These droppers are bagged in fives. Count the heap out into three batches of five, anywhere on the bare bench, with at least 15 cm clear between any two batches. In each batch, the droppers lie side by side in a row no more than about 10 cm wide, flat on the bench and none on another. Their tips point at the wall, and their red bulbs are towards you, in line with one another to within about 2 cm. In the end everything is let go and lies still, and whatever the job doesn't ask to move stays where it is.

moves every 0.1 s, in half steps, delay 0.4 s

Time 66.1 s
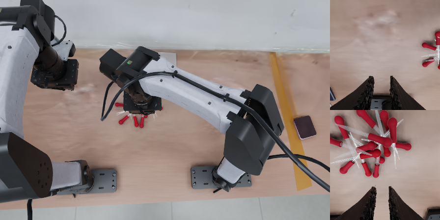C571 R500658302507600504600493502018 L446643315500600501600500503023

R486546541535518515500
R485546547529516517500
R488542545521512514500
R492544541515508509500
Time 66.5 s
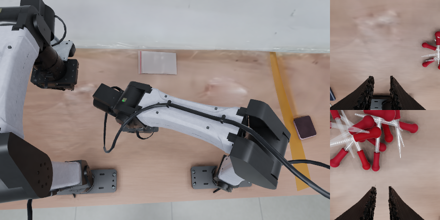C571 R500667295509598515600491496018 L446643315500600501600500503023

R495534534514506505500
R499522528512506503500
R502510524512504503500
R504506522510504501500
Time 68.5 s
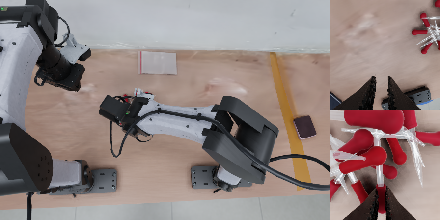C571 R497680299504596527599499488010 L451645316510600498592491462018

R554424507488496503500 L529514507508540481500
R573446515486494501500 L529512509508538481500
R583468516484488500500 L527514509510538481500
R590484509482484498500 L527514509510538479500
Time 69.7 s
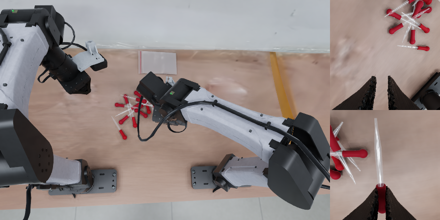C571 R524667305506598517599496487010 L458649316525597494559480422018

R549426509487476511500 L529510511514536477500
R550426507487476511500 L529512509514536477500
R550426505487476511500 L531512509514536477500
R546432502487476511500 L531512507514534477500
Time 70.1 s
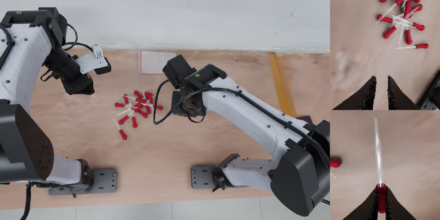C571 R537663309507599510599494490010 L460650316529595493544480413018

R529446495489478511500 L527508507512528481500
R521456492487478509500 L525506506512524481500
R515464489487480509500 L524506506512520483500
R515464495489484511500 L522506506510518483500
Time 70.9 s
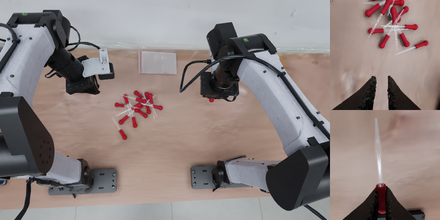C571 R554649316505600504600495497010 L464652317537593492519484403018

R499476494493490511500 L520506504507512487500
R498476496495492512500 L520506504505512486500
R496476496495492512500 L522506504507512487500
R493478493495492512500 L520506504505510486500
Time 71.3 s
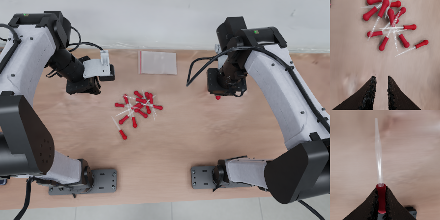C571 R557647317506600501600494500010 L465652317539592492513486402018

R489482493495492512500 L518504504505508486500
R485486491497492510500 L516502504505506488500
R485486491497492510500 L516502504503504488500
R483486490497492510500 L514502503503502488500
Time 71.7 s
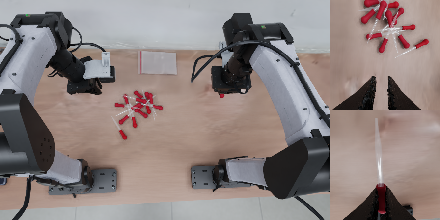C571 R559645318505600500600495500010 L466653317539591491508487401018

R483486490497492510500 L514502503503502488500
R485488493497494510500 L512502503503502490500
R490492495499496508500 L508502503503500494500
R494494497
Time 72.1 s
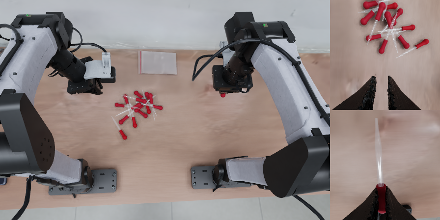C571 R559645317505600499600495501010 L466653318541591492506488401018

R498498498
R500496500
hold
hold
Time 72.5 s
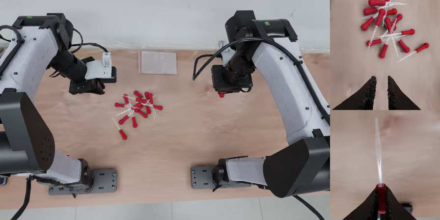C571 R557643316501600498600499504010 L468653318544589492505489401018

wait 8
R506518501 L506514497504510502500
R510538501502504498500 L513528495508518503500
R520564500 L525544494512526505500
R528584501504504498500 L532550499518532506500
R534590505506502499500 L532552503522534506500
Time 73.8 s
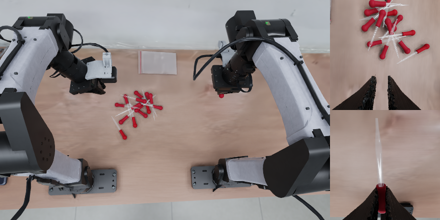C571 R557643316500600498600500504010 L468654318545589492505489401018

R537588512510500499500 L527554509524534506500
R531586517512498499500 L523556512525534508500
R526586519512498499500 L521560514525536508500
R516588522512498499500 L517560512517526510500
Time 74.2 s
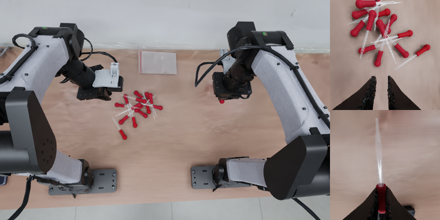C571 R561653313500600495600500500010 L474662314544589488492491401018

R510588521512498499500 L511560513511516509500
R506582521508498499500 L505544515507510507500
R502578516 L499526514505506507500
R501558514 L497512512505504507500
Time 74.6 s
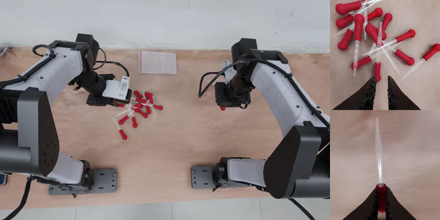C571 R566665313500600498600500498010 L478670313541590489478499403018

R501542508 L495508508503504506500
R500530504 L495508506503504506500
R500528498 L496508504503504506500
R501528492 L502516502502504504500
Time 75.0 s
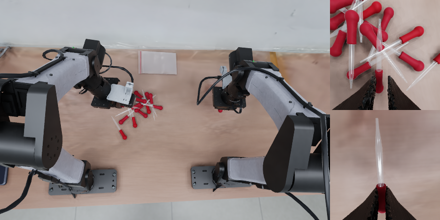C571 R567674315501600502600499498010 L479674314540591490476500403018

R499528490494498501500 L506522501
R499530492494498501500 L508528499
R500526498 L508528499
R500524502 L506520501500500502488
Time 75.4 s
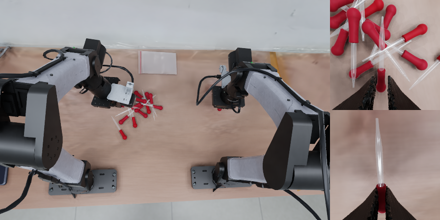C571 R567674317501600504600499498010 L479675315539592491475501403018

R502522502 L504512502502498502488
R500516502500500500509 L502496502500498500494
R500512502500500500509 L500484502
R500494504500500500506 L500464502
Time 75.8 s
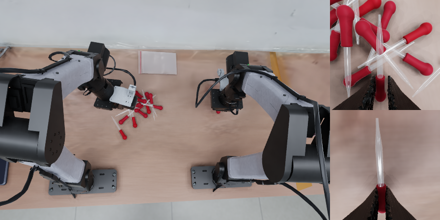C571 R567679316501600501600499499010 L480679314538592490473501404012

R500480502 L498446502
R496460502 L494430501496486504500
R492440503 L490418501495476508500
R474424500500496500500 L478426496491462511500
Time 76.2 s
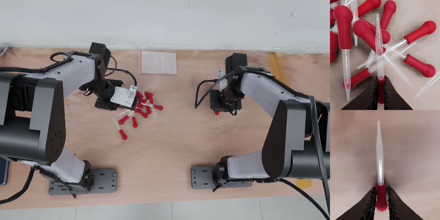C571 R567680316501600502600499499017 L481679315538592490472501404009

R459416490500494500500 L469438491487454515500
R436430476500492500500 L459452488483448514500
R425446467498496500500 L453460489482446516500
R421464460496498500500 L446458495484444517500
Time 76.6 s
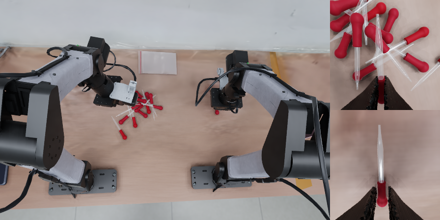C571 R567676317501600501600499499017 L480671316537593492479500402009

R421470462496502500500 L446454497486444517500
R423472466498504500500 L448450497488444517500
R423472468500504500500 L450448495490442517500
R422470472502504500500 L450448495491442515500
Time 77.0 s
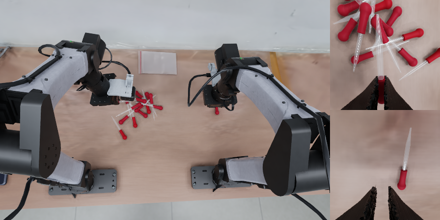C571 R555670314500600501600500509017 L475669314532594491500490400009

R422470474504504500500 L450448495491442515500
R422472474502504500500 L450448495493442515500
R424476473502504498500 L452448493493442515500
R424480473500504498500 L453448491493442515500
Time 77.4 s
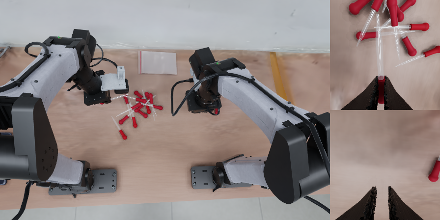C571 R542669309501600499599499514017 L469665314527596492525485404009

R426486471496504496500 L450448493494442516500
R426488473496506496500 L451448491494442518500
R426488473496504496500 L451448491494440518500
R424488473498504496500 L451446491496440516500
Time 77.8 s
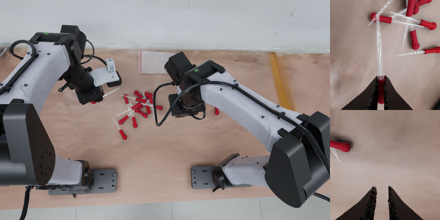C571 R528666305499600502598501519017 L463661314522597494549484414009

R426488473498502496500 L449446491496440516500
R426490473498502496500 L449446489498440516500
R426490473498502496500 L451446491498442516500
R426482471498502496500 L451448489500442516500
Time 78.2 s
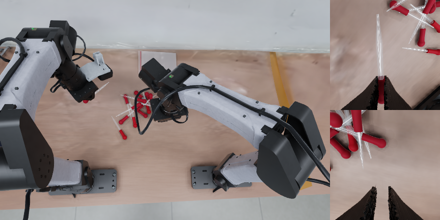C571 R515666302500600501597500523017 L457657314517598495570485430009

R428476471496502496500 L451448489500440516500
R434464472497500494500 L449448487500440516500
R442460472497500494500 L451446489503442514500
R466468475497502492500 L461454490503454512500
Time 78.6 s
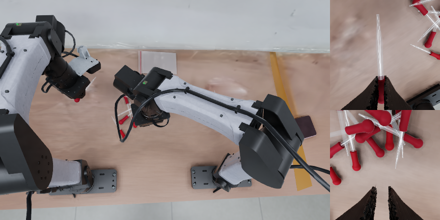C571 R501666298499600501596501527017 L451653314512599497586488450009

R478470476495502491500 L467456489503460512500
R486474477495502489500 L471458489503464510500
R482474480495502491500 L469458491505466511500
R484476478497502492500 L469460491505468511500
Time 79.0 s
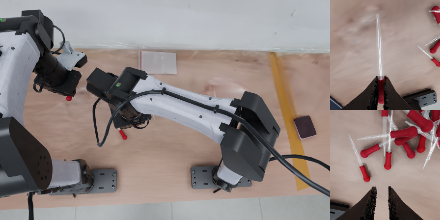C571 R488661296497600502595502530017 L445650314508600498596492473009

R490482479497502492500 L475462492505474509500
R494484481497502492500 L475462492505476509500
R496486484497502492500 L475462492507478509500
R493486485497502492500 L475462492507478509500
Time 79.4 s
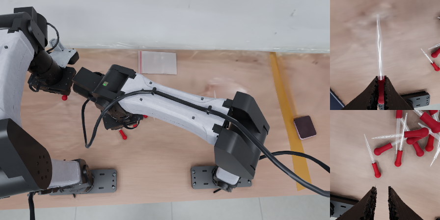C571 R484657294498600501595502531017 L443648313505600498599494485009

R494486483497502492500 L475460492507478509500
R494486483497502494500 L475460492507478509500
R500488484497502494500 L477462492507480509500
R503492486497504494500 L481466492505484509500
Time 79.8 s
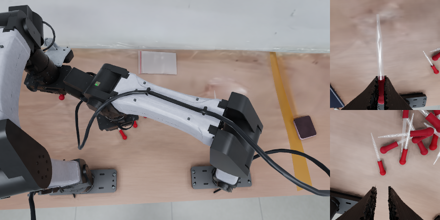C571 R482656293499600500595501532017 L441647313504600498600496492009

R503494488497504494500 L483468492505488507500
R503496488499504494500 L484468494505490507500
R503496488499504494500 L485470493505490507500
R503496488499504494500 L485470493505490507500
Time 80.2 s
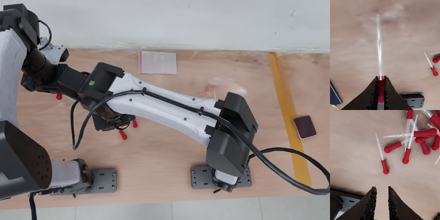C571 R480654293499600500594501533017 L440646313503600498600497498009

R503496490 L489474493506492505500
R505498494 L492482495504496504500
R506500499 L498492498
L498500500
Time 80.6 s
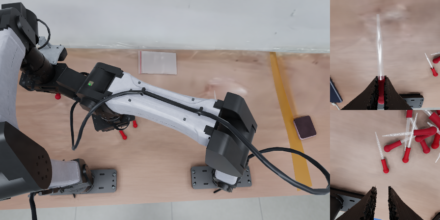C571 R480654292500600500595500532017 L439645313501600500600499500009

hold
hold
hold
hold
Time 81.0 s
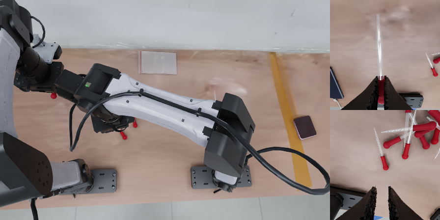C571 R481654291502600499595499531017 L438642312500600501600500503009

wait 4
R500514502500490500500 L496522502
R500530502502482502500 L492542501502504498500
R498550502502476502500 L482568500
R498564504502472502500 L472584501504506498500
R491566505503468506500 L463588509508508501500
R485568507503466508500 L458590514510510501500
R485574507503466508500 L464592517510512501500
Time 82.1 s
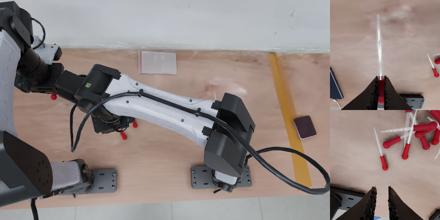C571 R482657291503600498594498534017 L437646311500600499600500503009

R483576508503466508500 L468596517508512501500
R485572507501474506500 L480598518508512499500
R487568505502482504500 L486596519508512499500
R487546505502488504500 L492584517508510499500
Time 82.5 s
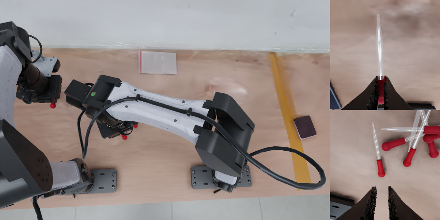C571 R483666290503600499589498546017 L431658309500600501600500503009

R492528503502492504500 L496574516506508501500
R492514503502494504500 L497550514506506501500
R496510502502494504500 L499534510504504498500
R498510500500494502500 L501524506
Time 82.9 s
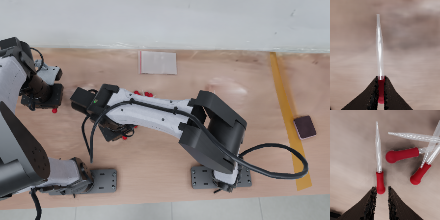C571 R482676291504600499584497554017 L428670310500600502600500499009

R498510500500494502500 L504522500
R498518500 L504522496
R498524500 L504522496
R498530500 L504526496
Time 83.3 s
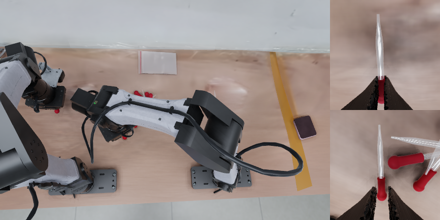C571 R481677291503600499584498554017 L428674312499600505600501499009

R498530500 L504526500
R498522500500500502489 L504524502
R498514500500500502489 L504522504
R502500502500502500494 L504516502502500500509
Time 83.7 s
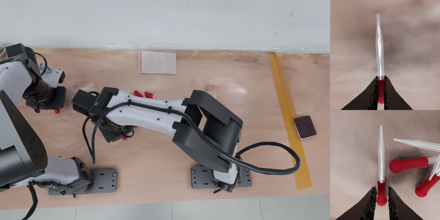C571 R481679291503600499583498556017 L427676312499600504600501498009

R504488502 L504512502502500500509
R508466505 L504494504502500498507
R514444505 L503478506
R533428513500506500500 L507456509500504498500
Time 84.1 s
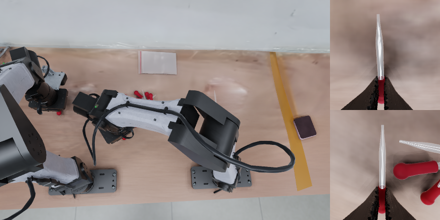C571 R480681291502600499582499557009 L428680312499600503600501497010

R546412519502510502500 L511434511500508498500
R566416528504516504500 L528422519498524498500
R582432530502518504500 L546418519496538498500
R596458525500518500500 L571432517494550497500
